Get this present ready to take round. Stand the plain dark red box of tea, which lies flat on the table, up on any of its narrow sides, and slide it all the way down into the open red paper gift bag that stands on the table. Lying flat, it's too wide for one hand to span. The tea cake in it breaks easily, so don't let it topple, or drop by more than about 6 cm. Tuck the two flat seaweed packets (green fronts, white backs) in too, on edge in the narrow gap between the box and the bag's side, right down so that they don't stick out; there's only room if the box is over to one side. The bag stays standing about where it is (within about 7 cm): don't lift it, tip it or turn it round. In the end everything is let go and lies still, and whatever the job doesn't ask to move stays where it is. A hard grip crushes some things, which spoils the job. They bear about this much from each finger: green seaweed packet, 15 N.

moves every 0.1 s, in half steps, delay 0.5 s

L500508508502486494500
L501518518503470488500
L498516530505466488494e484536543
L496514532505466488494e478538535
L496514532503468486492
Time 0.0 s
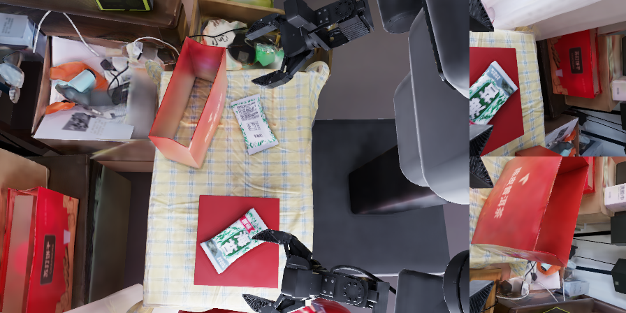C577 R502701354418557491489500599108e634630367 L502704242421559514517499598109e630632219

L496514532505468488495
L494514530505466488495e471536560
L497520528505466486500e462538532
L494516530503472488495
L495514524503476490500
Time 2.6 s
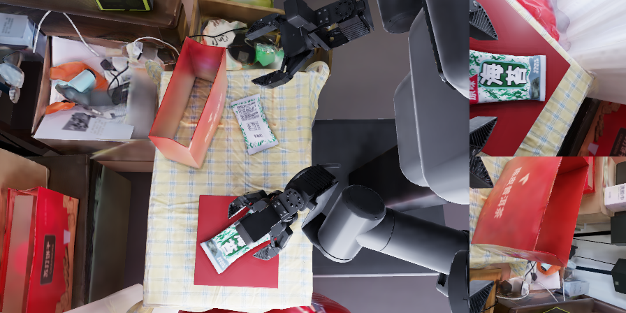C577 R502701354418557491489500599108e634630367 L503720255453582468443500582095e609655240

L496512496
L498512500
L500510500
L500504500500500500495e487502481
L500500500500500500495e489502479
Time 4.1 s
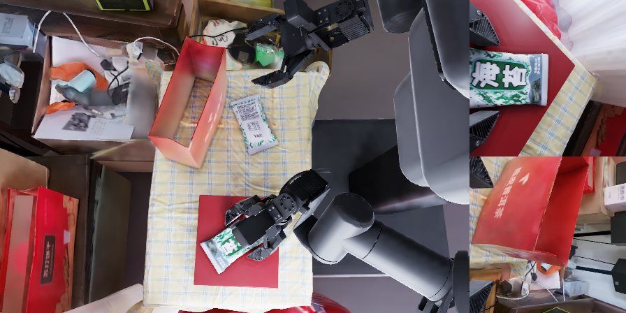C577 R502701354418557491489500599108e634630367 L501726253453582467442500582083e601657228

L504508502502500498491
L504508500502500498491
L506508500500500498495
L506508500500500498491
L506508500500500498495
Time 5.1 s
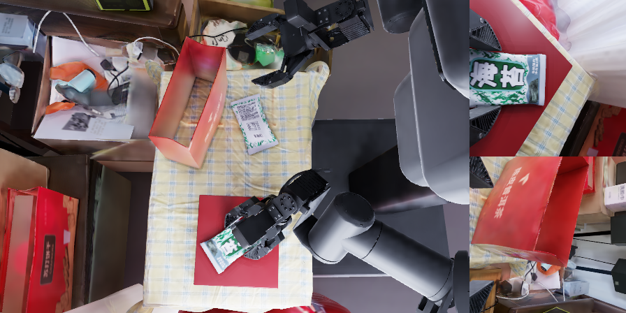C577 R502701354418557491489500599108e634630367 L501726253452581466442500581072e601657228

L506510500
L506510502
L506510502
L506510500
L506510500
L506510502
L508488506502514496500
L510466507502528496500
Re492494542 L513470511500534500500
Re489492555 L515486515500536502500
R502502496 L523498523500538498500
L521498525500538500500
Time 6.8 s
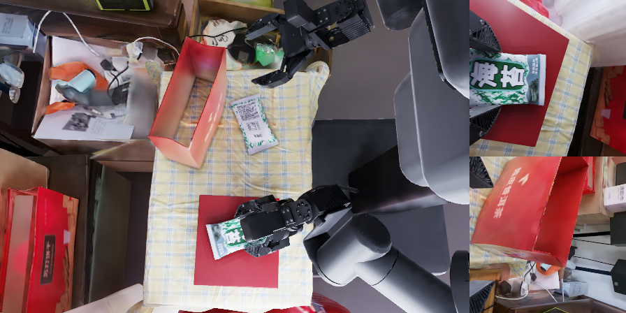C577 R502701354418557490488500599108e633629372 L504721258445582485472499596070e601653213

Re490494531 L517496523500536500500
Re489496529 L515494523500536500500e476480463
L517496521500538500500
L515496521500538502500
L517498521498538502500
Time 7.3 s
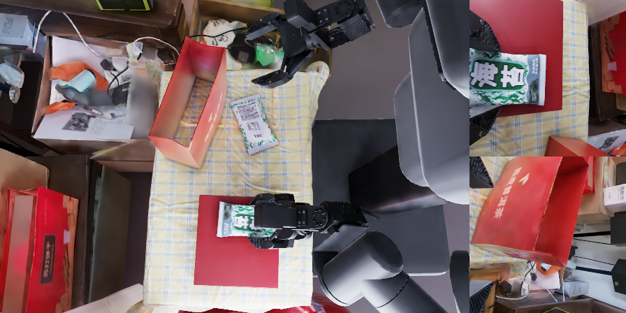C577 R502701354418557491488500599108e632629377 L509721265443582504507500600070e597647199

L519498525500538500500
L519496525500536500500
R503502490508486502495 L519498525500536502500
R507506482514470503495 L522500529500538502500
R511510477516464503495e475482561 L523502527498538500500
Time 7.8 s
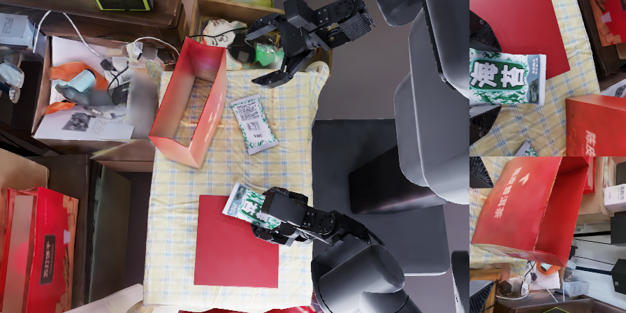C577 R502701354418557491488500599108e631628380 L514721271448582524541499591070e590642190

R511510479518466503491 L524500529500538500500
R511510477518466503491 L524500531500538502500
R511510475518464505491 L526502531500536502500
R511510477518464505491 L528502533500536500500
R511510477518466503491 L528504529500538500500
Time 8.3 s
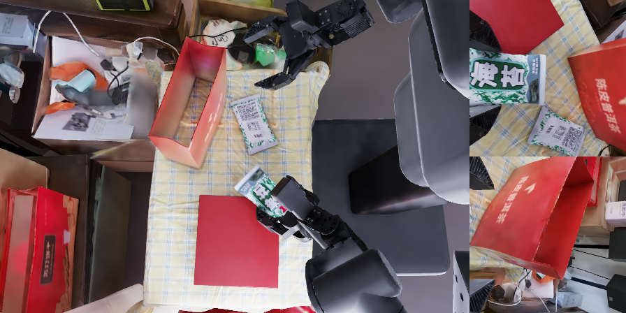C577 R503702352419556483475493597105e628626386 L520721279459582540569499572070e581640184

R509508478518466503491 L526504529500538502500
R509508478516464505491 L526506529500536502500
R509508478516464505491 L528506531500536500500
R509510480518466503491 L528506531500538500500
R507508478518466505491 L523512527500538500500
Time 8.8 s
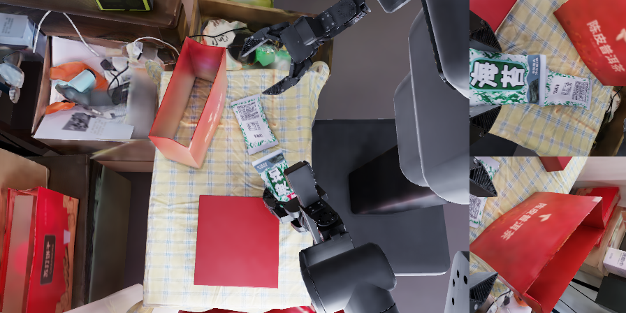C577 R505704346424557469450478584093e622623398 L527722287474582551588499547070e572639183

R507508478518466505491 L521518525500536500500
R509508478518466505491 L517532515500536502500
R507506478518464505491 L513544509500538502500
R505506482514472503491 L506552498498530500500
R501504490510480503491 L498546494498520500500e487508515
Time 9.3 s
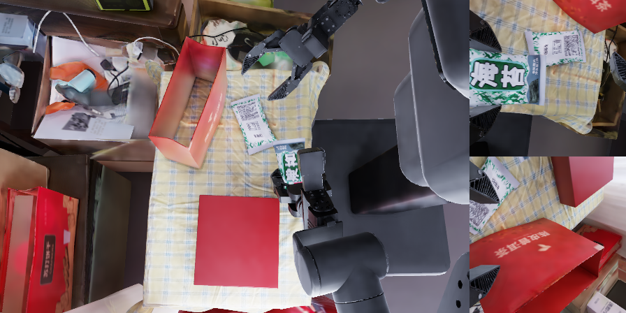C577 R509707340435561455426463556078e611620409 L535723296495581558599499511070e561641186

R504502492508486502491 L498538492498514500500e495508510
R500502492506488502491 L500530494500510500500
R500500492504490502491 L500524494500510500500
R500500494504492502491 L500520494500508500500
R502502494506490502491 L500516496
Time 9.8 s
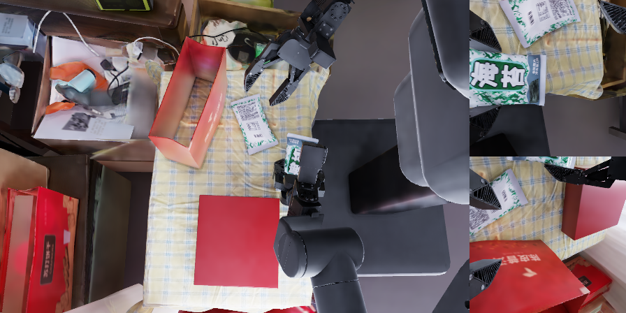C577 R511708335446566448416454529066e601618415 L539731300512581557598499482070e552643190

R502502492506486502491 L502516496
R501500490508484504491 L500516498500502500500
R501502490508484504491 L502516498500504500500
R502502492506488502491 L502512498
R498498496502494502491 L500506496500502500520
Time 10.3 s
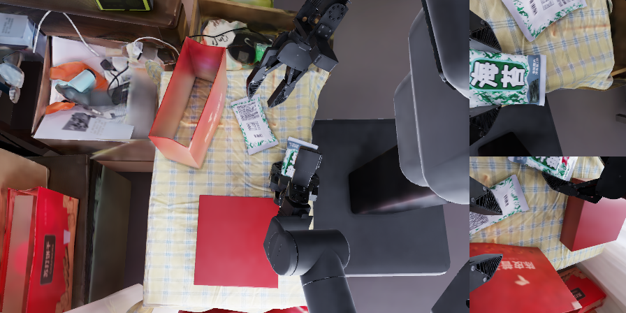C577 R512709333451569446414452517051e597618417 L538739299517581555596499471070e550645193

R498498498500498500491 L502506494498500500520
R498500500500500500491 L500504494498500500515
R498500500500500500491 L502502496500500500506
R498500500500500500491
R498498500500500500491
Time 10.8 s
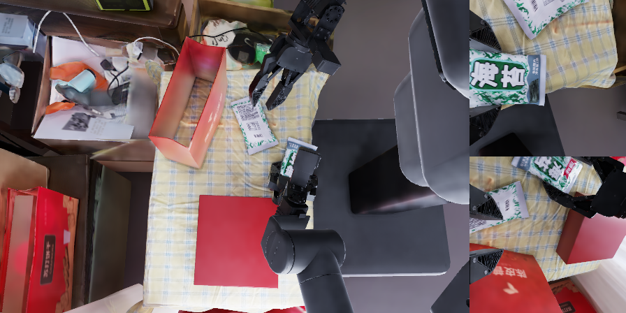C577 R513710330457571444413450504038e593618418 L538741299518581555595500469072e549645194

R500500500500500500491
R500500500500500500491
R500500500500500500491
R500500500500500500492
R500500500500500500493
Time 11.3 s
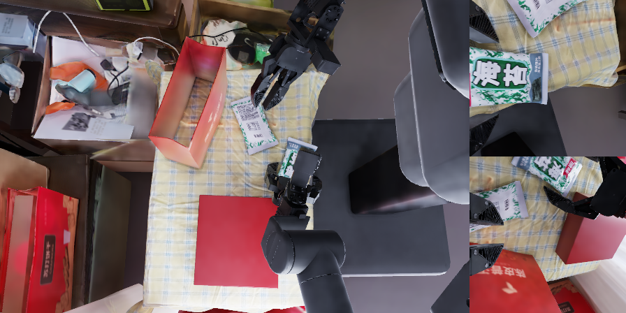C577 R513710330457571444413450503024e593618418 L538742299519582555595499469089e549645194

R500500500500500500495
R500500500500500500495
R500500500500500500495
hold
hold
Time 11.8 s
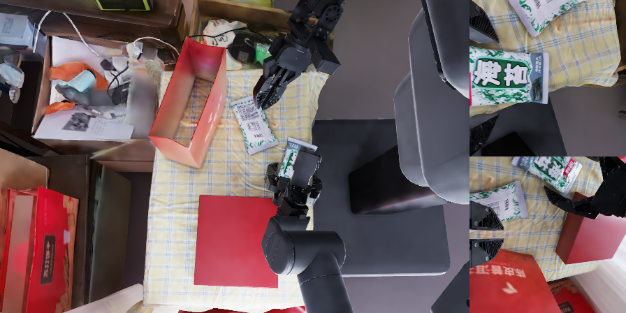C577 R513710330457571444413450503011e593618418 L538742298518582555595499469089e549645194

hold
hold
hold
hold
hold
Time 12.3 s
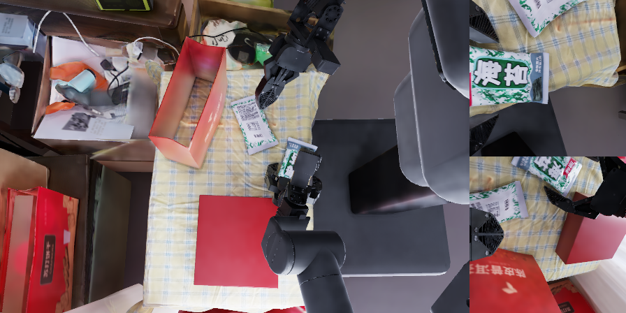C577 R513710330457571444413450503000e593618418 L538742298518582555595499469089e549645194

hold
L498470492500498502495
L497442484498498502495
L493426484498498504494
L494452494
L493458484498496506491
L490448466495492510491
L488436463495492514491
L497460480496496508491
L496474468496496508491
L487476447493492512491
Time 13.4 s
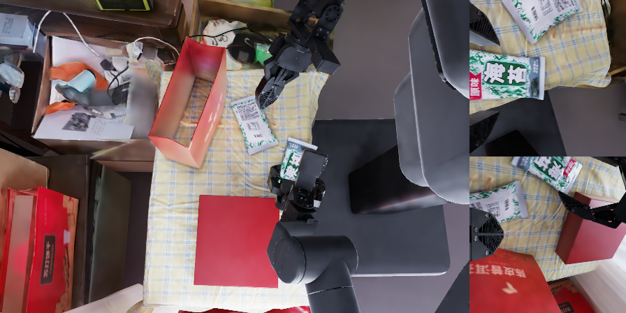C577 R513710330457571444413450503000e593618418 L538731294515583554596501471083e550640188

L486474433491490514491
L494482464496494508491
L494494460494494508491
L487496445493492512491
L488498429493492512491
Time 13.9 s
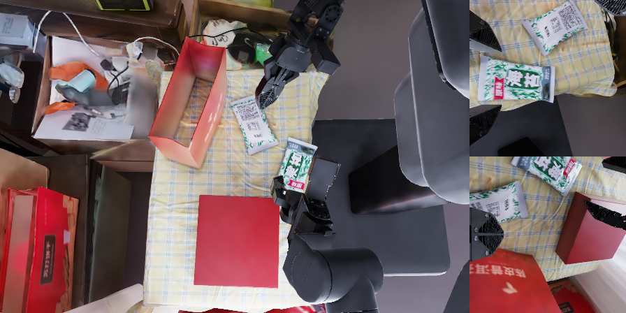C577 R513710330457571444413450503000e593618418 L535721285503587550597510477068e554632180

L496498458496496506491
R505504476 L494498456494494508491e523474485
R509510451 L485496445493492512491
R511510433 L488500429491490513491
R506504456 L492498458496494508491
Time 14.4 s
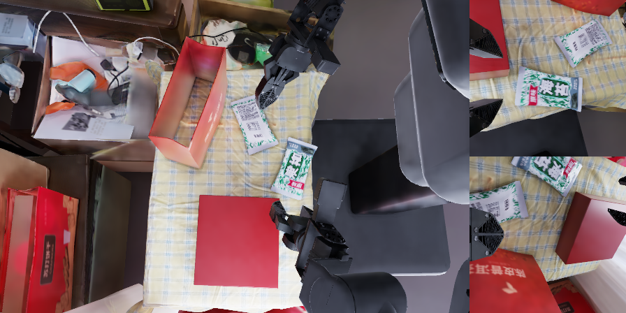C577 R513710330457571444413450503000e593619418 L531718270490589544597519483054e559622173

R506504456 L496498458496496506491
R507510448 L487496443493492512491
R513510433 L486500427491490513491
R506506458 L496500456494494506491
R506506458 L494504454494494506491
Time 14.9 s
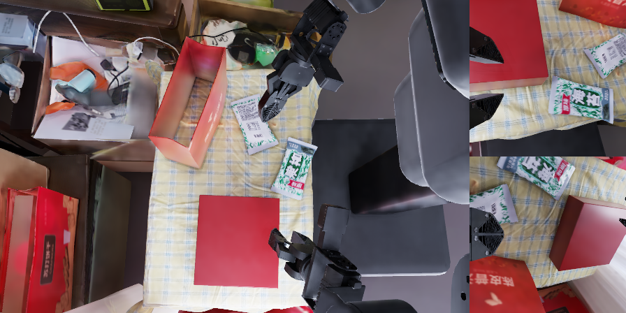C577 R514713323457572445413450502000e595625414 L527718257478590538595528488042e564613168

R507512452 L489502440493492512491
R515512435 L488506425489492513491
R508508460 L498506456494496506491
R506508458 L496512458494494506491
R505512450 L491518446493492510492
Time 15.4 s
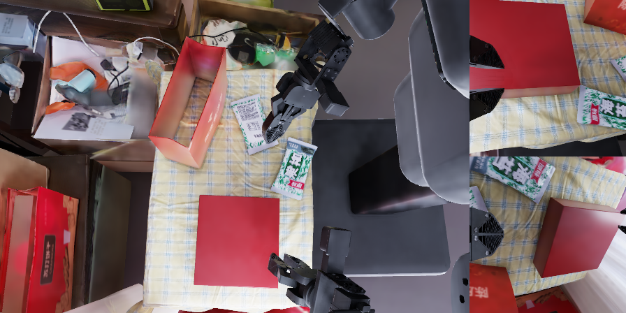C577 R516714310457571444413450503000e598635406 L523717243467589532593537492026e567603166

R511510441 L491522438493492510494
R506508458 L496518456494494506495
R504508466 L501510478496498502495
R502510468 L506504496500500500495
R502508470 L506502502
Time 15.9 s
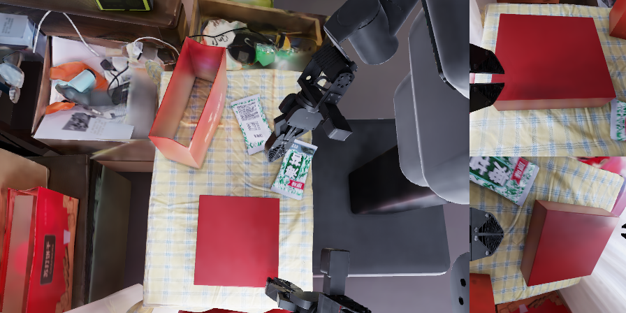C577 R518717299457571445413450503000e600643397 L519718230456587524588546495012e569598165

R501506476 L504502500
R501504480
R501504482 L504502500500500498506
R501504484
R501504486
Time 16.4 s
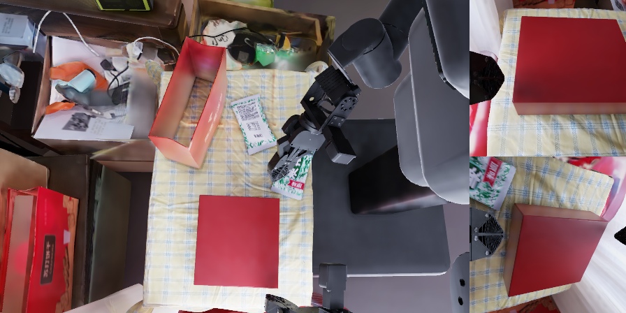C577 R520720289457571444413450503000e600648389 L518720222451585520586550497000e569597165

R501504486
R501504488
R500502494
hold
hold
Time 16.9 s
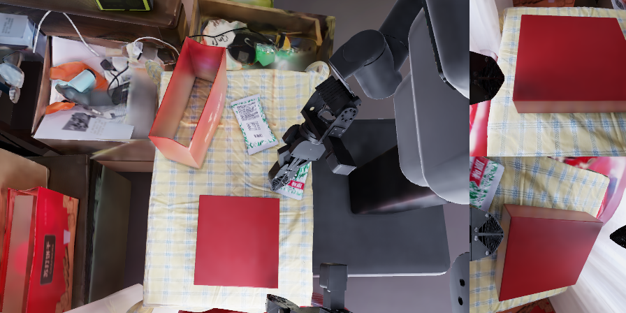C577 R520721284457571444413450503000e600651385 L518721222452585520587550497000e569597165

hold
R500524502 L498522504
R500546502 L499546510
R500556500 L501554510
R496552496 L502554508
R496538494 L502540508
R498524492 L503526510
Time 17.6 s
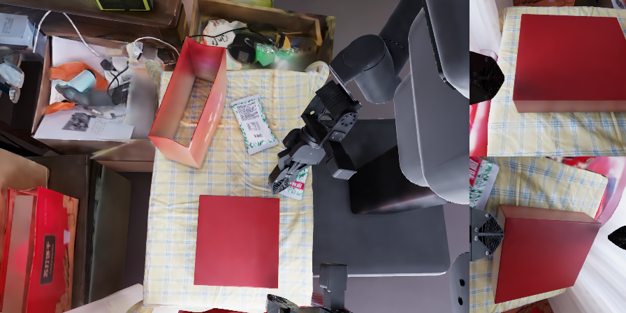C577 R520722282457571444413450503000e600652383 L518721222452585520587550497000e569598165

R497508488 L503512510
R499502484 L503504512
R499498482 L503502516
R501496480 L503500520
R503486484 L503490524
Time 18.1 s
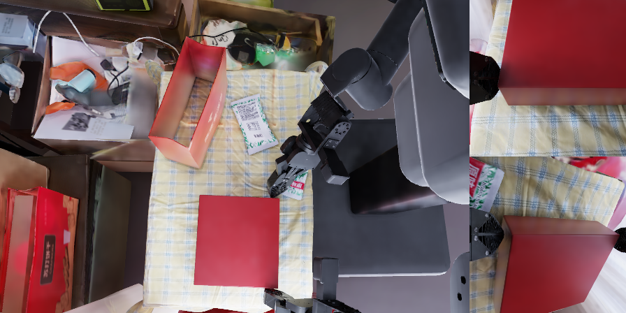C577 R520734282457571445413450503000e598654380 L518732225452585520587550497000e568609167

R505478486498498496500 L505482524504502496500
R505460482496498492500 L501466524504502494500
R501444478494500492500 L493452522504502494500
R495430478493500490500 L485436523505502490500
R495424476493498484500 L485428523505502486500
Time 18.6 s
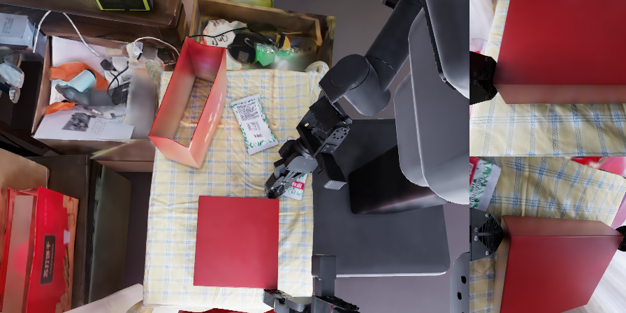C577 R519735281457572446413450503000e597655378 L518734224452586517587550497000e567610167

R489416475493498484500 L477422523505502486500
R485414477493500486500 L475422525505502486500
R487416475493500484500 L473424525505502488500
R489420475493498484500 L477426525505502488500
R487422475493498488500 L477432525505504488500
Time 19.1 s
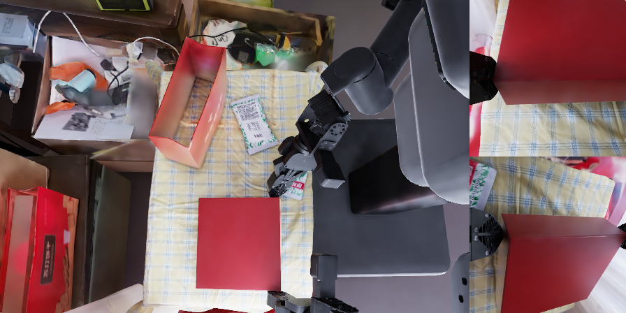C577 R520727280464577447409460503000e597655378 L520725224462591516592539496000e567603166

R489428477493498490500 L477436527505504490500
R493438476491496488500 L483444527506504492500
R495444480491496488500 L487452529506504492500
R497454482493498484500 L489462529507504486500
R499462484495498482500e445512483 L491468528507504482500
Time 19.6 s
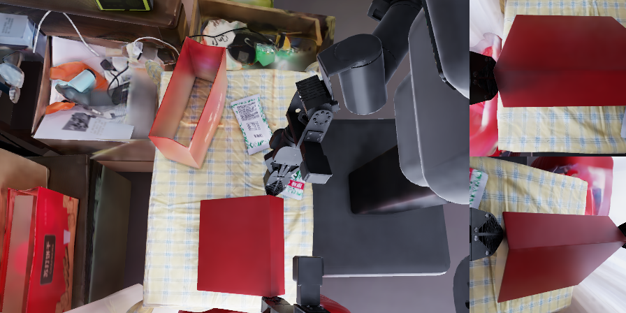C577 R517711280477582447403476504000e592658373 L516709223477596515597523497000e568592164

R497472484495498476500e435510485 L489478527507504478500
R501478484493496472500 L491486524505504472500
R499484486492496470500 L491492522504504470500
R497490490494498470500e428500494 L491496524505504472500
R497498488495498476500e438496503 L491504520505502480500
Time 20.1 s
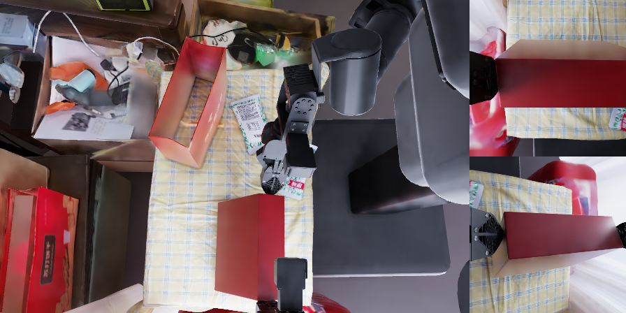C577 R516701279489583445401491506000e583661368 L515699223492599514600509498000e567589164

R500502492497496486500 L495508520505502486500
R506502494498498492500 L501504520506504492500
R508506494 L501506520506504498500
R510510493e489496513 L505512518506504500500
R510508493e485496515 L505508518506504500500
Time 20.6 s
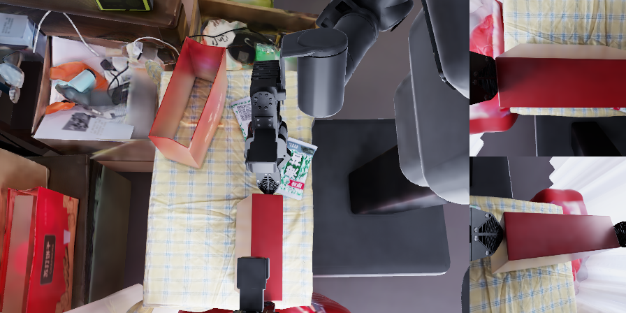C577 R516699279511581443402518506000e569663366 L514698223518597514598482499000e560600166

R514502493 L511506519506504498500e504514502
R510500491 L511504517504504498500e504514502
R510500491 L511504515504504498500
R509498489 L511502515504504498500
R509498489 L511502515504502498500
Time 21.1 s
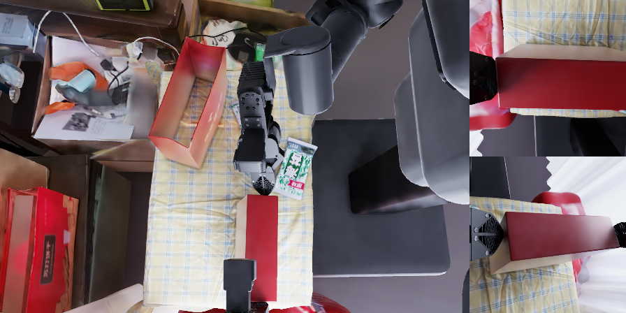C577 R515701279514580442403522506000e564662368 L512699222521597515598479499000e558603167

R510498491 L511502515
R510498491 L511502515504502498500
R510500491 L511502515504502498500
R510500491 L511502515504502498500
R510498491 L511502515504504498500
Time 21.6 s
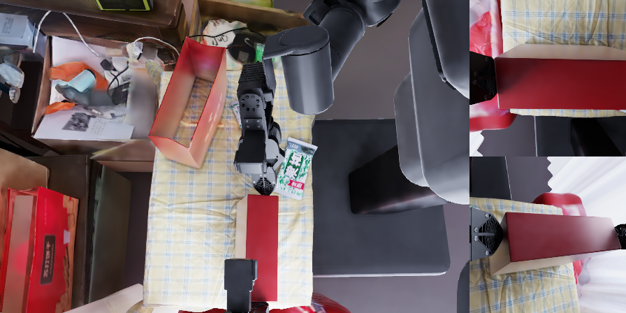C577 R515701278515580442403522506000e563662368 L512700223521597515598479498000e558604167

R510498491 L511502515504504498500
R510500491 L509502516504502498500
R502500492498496492500 L501502516504502492500
R492500492499496486500 L493504516503502486500
R484500493499498486500 L483504517505502484500
R482502493497498486500 L481504517505504484500
R492500506498498492500e471490516 L490502505504504492500
R501498520e484488533 L499500490
R514508539498496502509 L503486486510500503514
R517524551498496506509 L499472484514496507513
R527538557498496508527 L495464490517496511535
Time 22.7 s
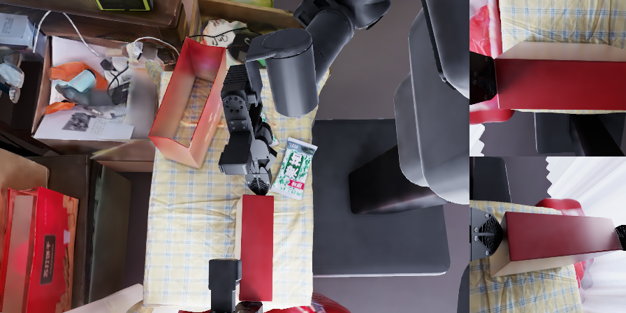C577 R512701278522579442405530505000e558661367 L510700223530594515595470498000e555609168

R531544554499494510524 L496464502519498513528
R533548554499492510516 L498464504519498511519
R522530535498494504506 L500476500510498507507
R518534537505494514523 L499486522515496511526
R512544545512488529522 L503486556527496515524
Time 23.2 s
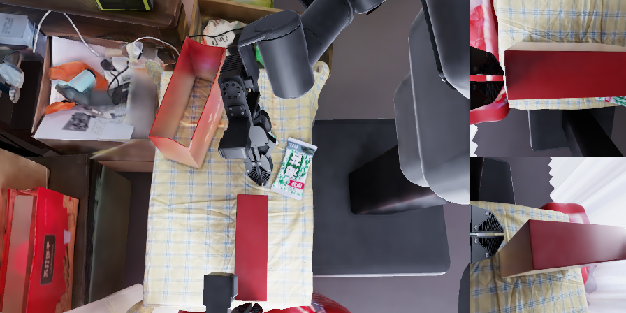C577 R514704286523578441404529501008e561659375 L509697221529593524596471495014e557604167

R520534533509490518516e522478539 L508492534516498509518
R517524521509492514523 L508502538514498507528
R507526526513490521519 L505504562521496511524
R511524521511490517513 L511506556518498507517
R511522515515490513515 L511504554518498509528
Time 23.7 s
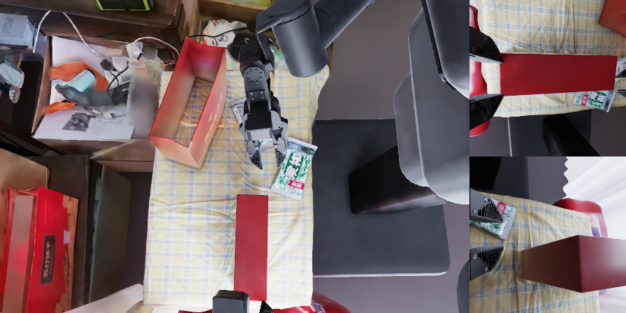C577 R518714297516581444401516494038e573656386 L508689226518590540598483494049e563592165

R505522516521490513512 L505504562521496511523
R507516510517490511509 L513504555518498507517
R500516508524490509507 L508504530510500503507
R499520512534490508500 L506504508
R496516500532490508506
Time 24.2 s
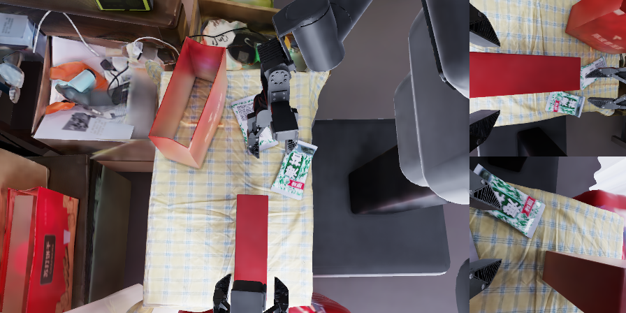C577 R521721303507588453401502488065e577652393 L509689237510584553599492494082e565590164

R496516502534490508500
R494516502536490508505
R494516500536488508500
R492516502532490506505
R494516502528492507500
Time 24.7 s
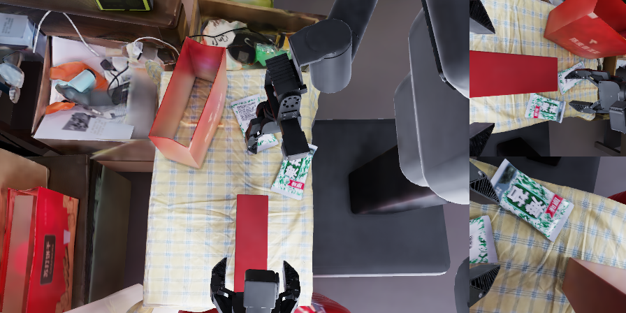C577 R520727308500598478402495479079e570654388 L510689247504577563600499495105e565591164

R494512502522494505500
R496512502522494503500
R492512506526494507500
R519522511522500499500
R522518507510502495500e538504468
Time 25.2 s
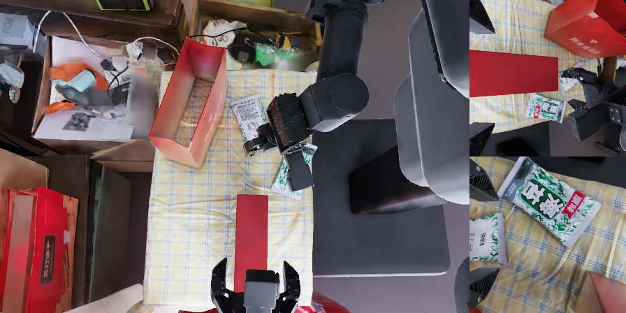C577 R519731311494599510405497470085e562659375 L510689247504577563600499495105e565591164

R502504504e511500489
hold
hold
hold
hold
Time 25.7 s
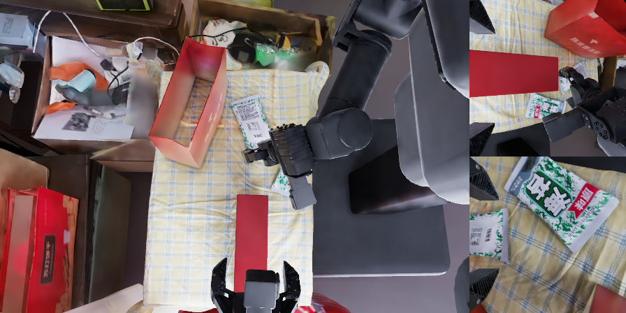C577 R518733312488595529407499464087e574663361 L510689247504577563600499495105e565591164

L495514510498498500493
L491526516496498502493
L493526520498498502494
L497520518
L497514514
L496512508
L498512508
